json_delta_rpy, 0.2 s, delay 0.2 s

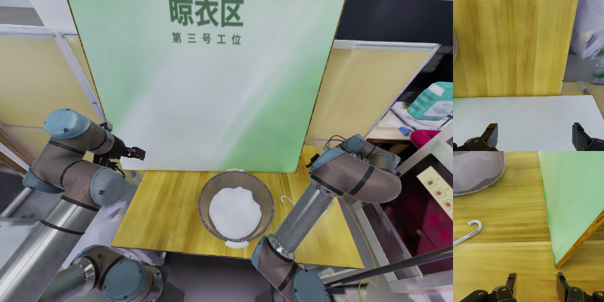R 616 -522 79, -11 64 -76, 99 2 -13, 50. L 370 368 404, 45 0 -89, 0 100 0, 87. Camera -81 -21 942, 69 2 -72, 5 -100 2

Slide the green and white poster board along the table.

{"right": {"position": {"x": 2.4, "y": 1.4, "z": 0.4}, "rotation": {"roll": 0.4, "pitch": 0.4, "yaw": -0.5}, "grip": 0.58}}
